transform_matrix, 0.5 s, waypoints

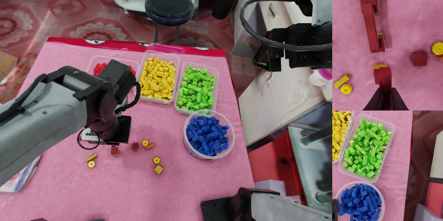R 280 -277 313, 48 -1 -88, -1 -100 0, 98. L 224 90 91, 2 -1 -100, -19 -98 1, 9. Camera 66 12 560, 43 -15 -89, -14 -99 9
right matrix: 0.876 -0.015 0.481 0.280 -0.013 -1.000 -0.007 -0.277 0.482 0.000 -0.876 0.313; gripper: 0.098
left matrix: 0.982 -0.188 0.024 0.224 -0.188 -0.982 -0.013 0.090 0.026 0.008 -1.000 0.091; gripper: 0.009

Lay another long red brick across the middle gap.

right matrix: 0.876 -0.015 0.483 0.280 -0.012 -1.000 -0.008 -0.277 0.483 0.001 -0.876 0.313
left matrix: 0.995 -0.095 -0.008 0.226 -0.095 -0.996 0.005 0.098 -0.008 -0.005 -1.000 0.073; gripper: 0.003
